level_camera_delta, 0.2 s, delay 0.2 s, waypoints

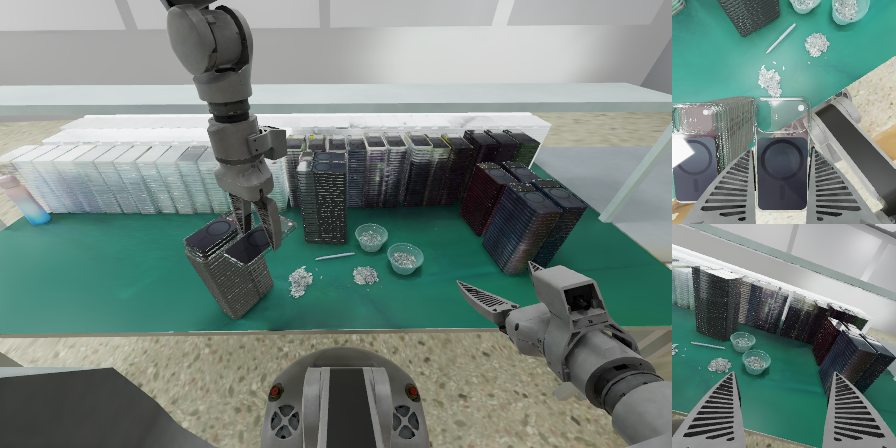R 298 396 331, 3 40 92, 95 -30 10, 119. L -155 369 418, 0 100 -1, 84 -1 -54, 73. Base. Camera 688, 0 63 78, 100 0 0

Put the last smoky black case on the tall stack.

R500500500 L486484493499497499494 B499500500
